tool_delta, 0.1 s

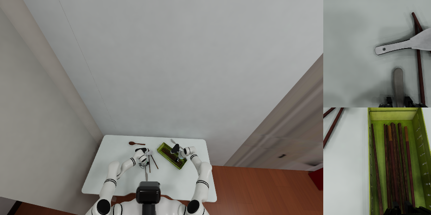R 140 1276 530, -21 96 18, 64 0 76, 15. L -167 1292 483, -3 98 17, 99 1 15, 26. Camera 1306, 0 72 70, 100 0 0

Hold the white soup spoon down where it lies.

R504500488500500500499 L500501486499500500503
